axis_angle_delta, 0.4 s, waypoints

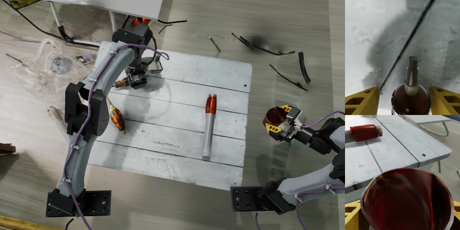R 274 -376 39, 64 69 -35, 75 -65 10, 65. L 450 124 12, -2 5 -100, -95 -31 0, 49. Camera 60 6 874, 27 -2 -96, -3 -100 1

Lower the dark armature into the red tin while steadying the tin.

right position: -0.9 3.5 5.2; rotation: 0.46 0.70 0.54 6.6; gripper: 2.4
left position: -0.7 0.2 -0.2; rotation: 0.81 0.58 -0.04 2.0; gripper: 0.0
